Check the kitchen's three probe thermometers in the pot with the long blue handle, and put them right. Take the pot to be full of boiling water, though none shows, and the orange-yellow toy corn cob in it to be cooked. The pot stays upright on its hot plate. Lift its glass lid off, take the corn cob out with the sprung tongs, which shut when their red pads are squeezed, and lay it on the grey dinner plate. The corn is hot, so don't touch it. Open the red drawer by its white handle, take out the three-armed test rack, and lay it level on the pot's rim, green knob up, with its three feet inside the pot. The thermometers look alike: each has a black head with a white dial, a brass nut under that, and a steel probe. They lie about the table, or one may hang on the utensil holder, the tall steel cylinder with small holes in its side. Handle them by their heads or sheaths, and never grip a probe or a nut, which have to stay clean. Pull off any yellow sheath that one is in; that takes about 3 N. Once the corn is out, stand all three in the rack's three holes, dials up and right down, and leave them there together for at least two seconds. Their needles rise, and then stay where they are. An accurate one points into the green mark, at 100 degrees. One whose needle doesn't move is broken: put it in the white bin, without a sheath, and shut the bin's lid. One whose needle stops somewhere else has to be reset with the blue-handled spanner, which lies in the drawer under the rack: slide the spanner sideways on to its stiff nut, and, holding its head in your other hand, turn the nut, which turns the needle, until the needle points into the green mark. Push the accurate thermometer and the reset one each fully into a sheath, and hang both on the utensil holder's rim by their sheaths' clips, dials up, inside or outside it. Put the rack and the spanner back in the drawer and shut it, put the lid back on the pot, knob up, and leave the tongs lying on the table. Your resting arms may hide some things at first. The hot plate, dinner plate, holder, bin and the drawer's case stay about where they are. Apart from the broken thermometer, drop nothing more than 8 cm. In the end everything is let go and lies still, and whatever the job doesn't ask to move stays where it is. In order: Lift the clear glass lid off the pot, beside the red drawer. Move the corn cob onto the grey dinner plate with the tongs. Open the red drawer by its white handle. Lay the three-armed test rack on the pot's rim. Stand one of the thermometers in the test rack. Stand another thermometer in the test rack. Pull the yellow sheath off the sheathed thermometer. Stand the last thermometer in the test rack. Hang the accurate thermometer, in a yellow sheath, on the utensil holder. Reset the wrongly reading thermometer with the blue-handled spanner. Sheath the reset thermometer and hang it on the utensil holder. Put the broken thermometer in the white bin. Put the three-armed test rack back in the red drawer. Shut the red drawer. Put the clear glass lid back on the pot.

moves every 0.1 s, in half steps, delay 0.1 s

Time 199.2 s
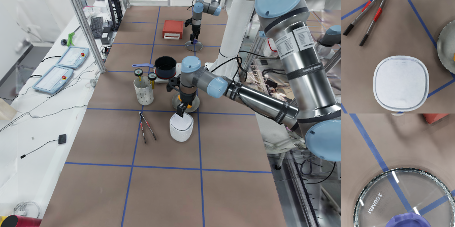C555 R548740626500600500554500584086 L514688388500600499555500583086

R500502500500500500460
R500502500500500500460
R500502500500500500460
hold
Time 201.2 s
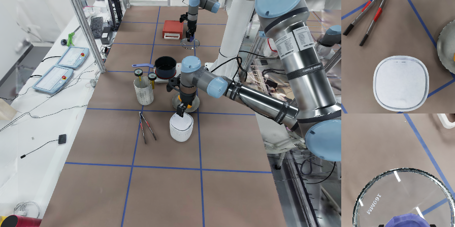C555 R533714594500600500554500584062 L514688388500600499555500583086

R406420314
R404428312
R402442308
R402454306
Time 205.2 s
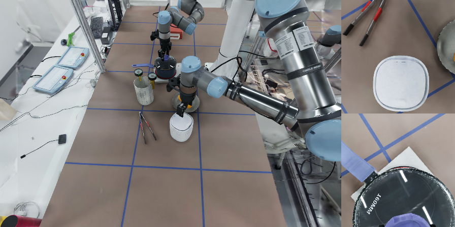C555 R483711528500600500554500584062 L514688388500600499555500583086

R502504502500500500524
R502504502500500500510
hold
hold
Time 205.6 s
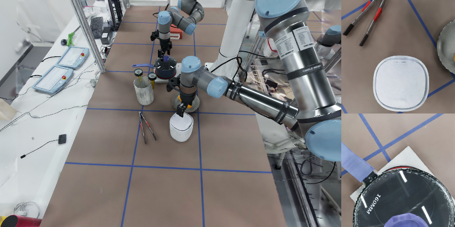C555 R483711528500600500554500584086 L514688388500600499555500583086

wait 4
R500462500
R500426498
R517382488
R532346477
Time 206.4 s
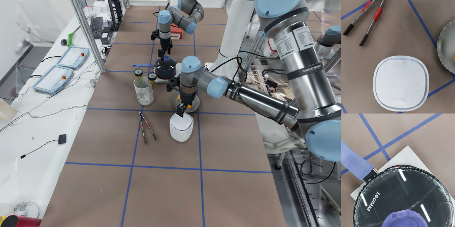C555 R484707528500600500554500584086 L514688388500600499555500583086

R547340467
R555342465
R544382472
R530420481
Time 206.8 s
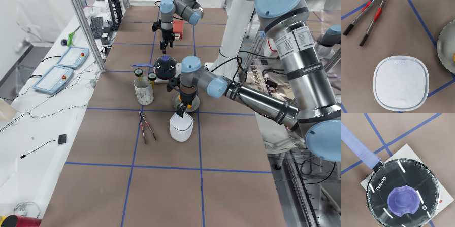C555 R489688524500600500554500584086 L514688388500600499555500583086

R519456488
R509476493
R504490498
hold
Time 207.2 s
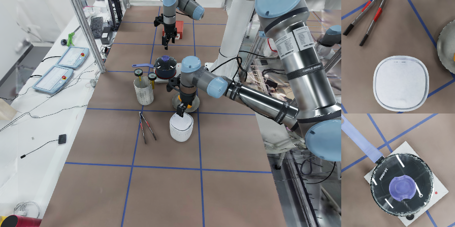C555 R492682523500600500554500584086 L514688388500600499555500583086

R498506500
R496508500
R496508500
R496508502
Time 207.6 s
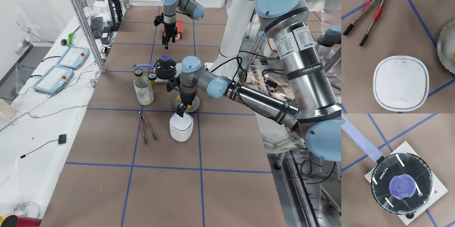C555 R492682523500600499554500584086 L514688388500600499555500583086

R498508502
R498506504
hold
hold
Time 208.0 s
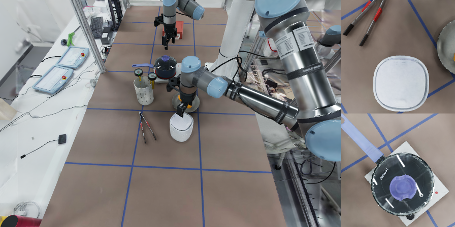C555 R491683523500600500554500584086 L514688388500600499555500583086

hold
hold
hold
hold
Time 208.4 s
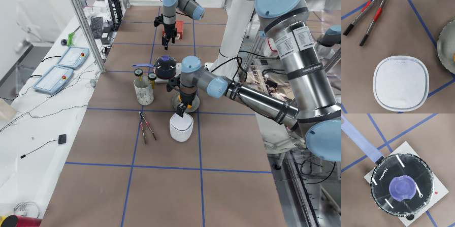C555 R491683523500600500554500584086 L514688388500600499555500583086

hold
hold
hold
hold
